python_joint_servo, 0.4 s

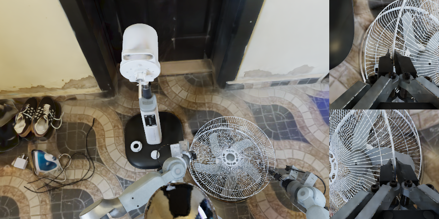R joints -104 33 41 91 99 -23 1, 314 -493 185, 56 15 -81, -46 -76 -46, 5. L joints 37 -76 32 -88 -84 19 -50, 441 -122 191, 45 -37 -81, -9 -93 37, 5. Camera 45 19 1564, 43 -1 -91, -7 -100 -2
right.servo_j([-1.819, 0.568, 0.709, 1.589, 1.721, -0.403, 0.021])
right.gripper.move(0.005)
left.servo_j([0.647, -1.329, 0.566, -1.541, -1.465, 0.339, -0.875])
left.gripper.move(0.005)

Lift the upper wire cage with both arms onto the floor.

right.servo_j([-1.842, 0.561, 0.738, 1.610, 1.729, -0.407, 0.022])
right.gripper.move(0.000)
left.servo_j([0.628, -1.317, 0.580, -1.561, -1.491, 0.330, -0.891])
left.gripper.move(0.000)
